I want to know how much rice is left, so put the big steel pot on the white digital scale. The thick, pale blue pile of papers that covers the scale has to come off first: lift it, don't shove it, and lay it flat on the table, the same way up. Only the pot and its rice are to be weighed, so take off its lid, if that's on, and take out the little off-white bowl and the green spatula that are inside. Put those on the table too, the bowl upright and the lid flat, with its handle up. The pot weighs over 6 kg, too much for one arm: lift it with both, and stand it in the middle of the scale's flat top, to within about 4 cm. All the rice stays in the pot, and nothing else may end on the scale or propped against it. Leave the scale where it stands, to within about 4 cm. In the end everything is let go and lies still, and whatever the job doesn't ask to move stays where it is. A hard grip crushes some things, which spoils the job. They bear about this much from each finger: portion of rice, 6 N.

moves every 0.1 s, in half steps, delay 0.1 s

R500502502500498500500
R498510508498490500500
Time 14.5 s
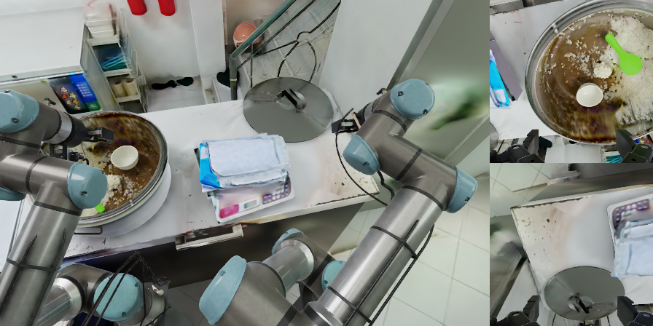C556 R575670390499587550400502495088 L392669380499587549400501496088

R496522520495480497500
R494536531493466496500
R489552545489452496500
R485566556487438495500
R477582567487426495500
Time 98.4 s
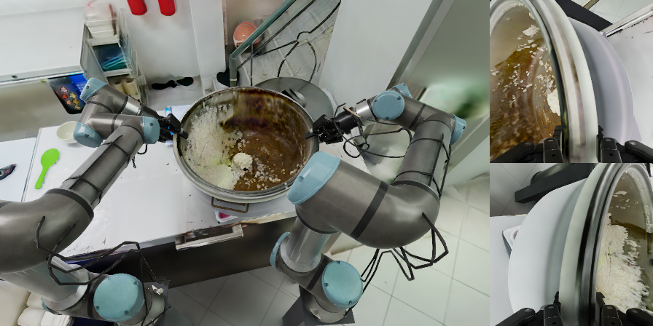C556 R552705410423564501436423501038 L445706411572569499431572501038

R498500500 L502498498
L502498498
hold
hold
hold
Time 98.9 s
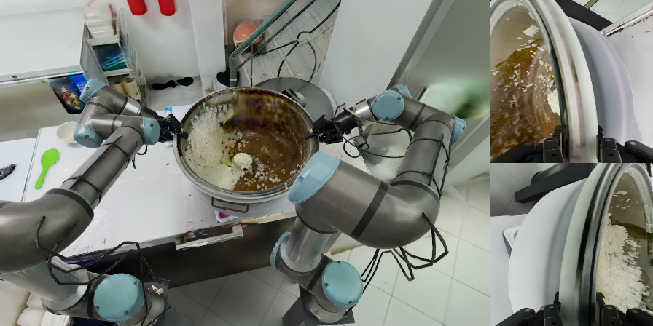C556 R552705410423564501436423501038 L445706411572569499431572501038

hold
R500500500 L500498500
L498498500
R500500500500500500514 L498498500500502500514
hold
R500500500500500500512 L498498500498500500512
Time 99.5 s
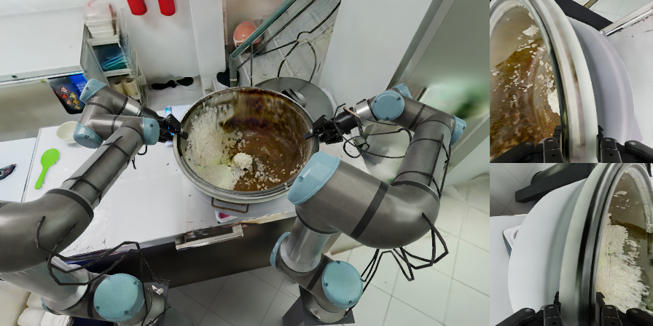C556 R552705410423564501436423501038 L445706411572569499431572502038

R500500500500500500512 L498498500498500500512
R500500500500500500532 L498500500500500500531
R500500500500500500518 L498500500500500500519
R512490500500500500520 L488490500500500500521
R522480500500500500521 L478480500500500500521
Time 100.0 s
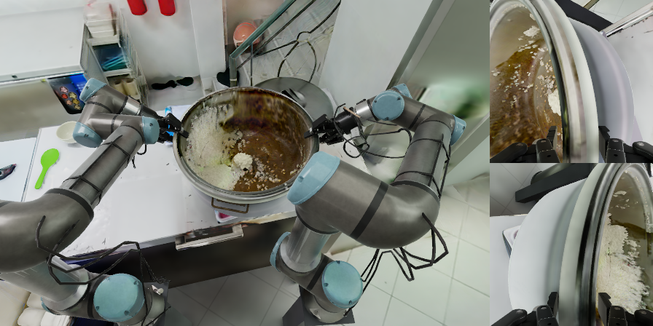C556 R552705410423564501436423501055 L445706411572569499431572502056

R545462499500500500509 L457460500500500500507
R566446499 L441442500
R588426499 L418420500
R606410499 L402404501
R619400497 L388390500
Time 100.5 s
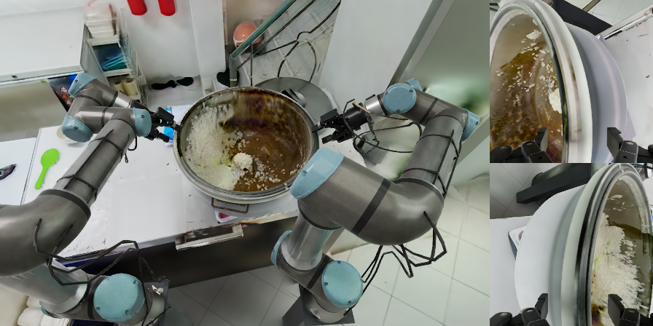C556 R560699410423564501436423501070 L438700411572569499431572502070

R627392497 L380382500
R600416498 L406408500
R570442498 L435436499
R539466498 L464466499
R521484498 L482484498
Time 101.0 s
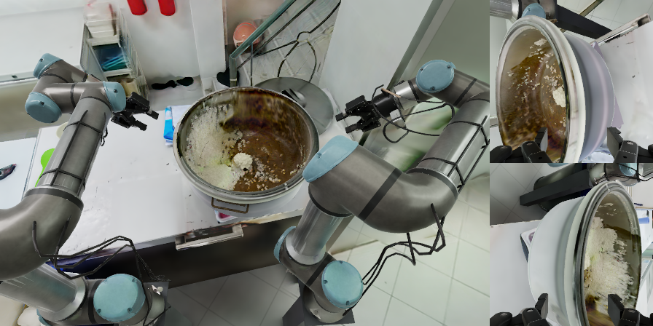C556 R575686409423564501436423501070 L423685412572569499431572502070

R508492500 L492492498
R504496499 L496498499
hold
hold
R496504501
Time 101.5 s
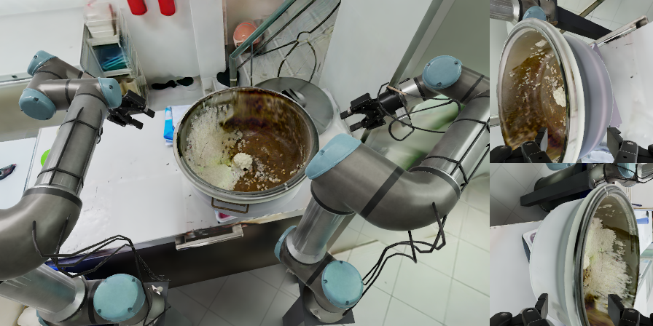C556 R578684409423564501436423501070 L421684411572569499431572502070

R496504501
R496504501
R496502499
hold
hold
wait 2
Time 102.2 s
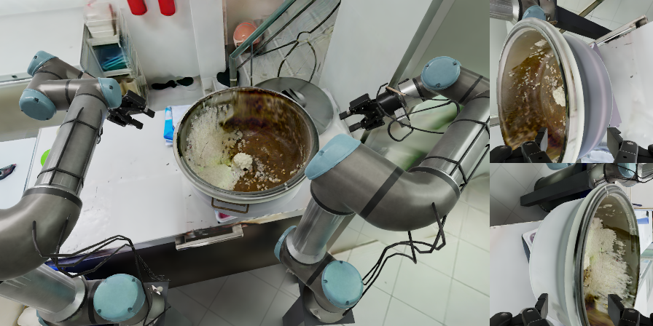C556 R577685409423564501436423501070 L421684412572569499431572502070

hold
hold
hold
hold
hold
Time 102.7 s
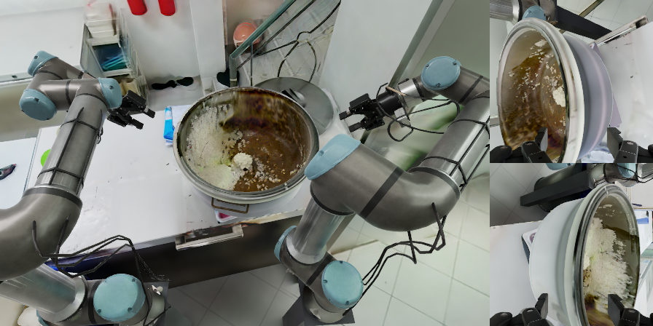C556 R577685409423564501436423501070 L421684412572569499431572502070

hold
hold
hold
hold
hold
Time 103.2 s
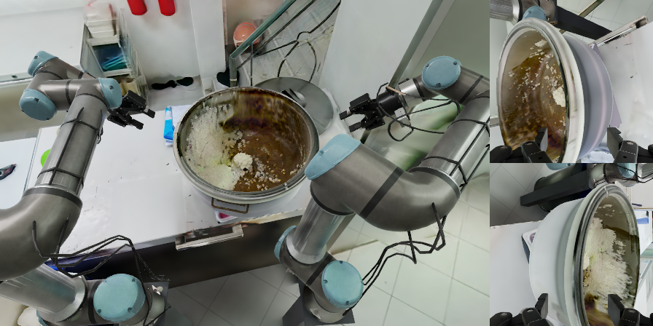C556 R577684409423564501436423501070 L421684411572569499431572502070

done
